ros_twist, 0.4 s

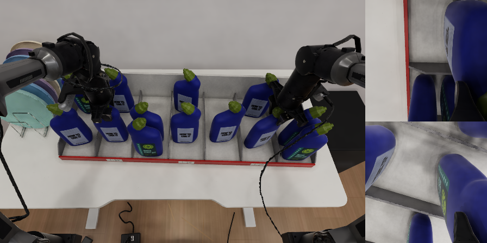R 335 -283 189, -1 0 -100, -95 -32 1, 34. L 348 215 191, 0 0 -100, 100 1 0, 34. Camera 1 4 725, 51 -1 -86, -1 -100 1

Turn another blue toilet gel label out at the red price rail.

right_twist: {linear: {x: -0.009, y: -0.003, z: 0.046}, angular: {x: 0.00, y: 0.00, z: 0.00}}
right_gripper: {position: 0.000}
left_twist: {linear: {x: -0.009, y: -0.004, z: 0.048}, angular: {x: 0.00, y: 0.00, z: 0.00}}
left_gripper: {position: 0.000}
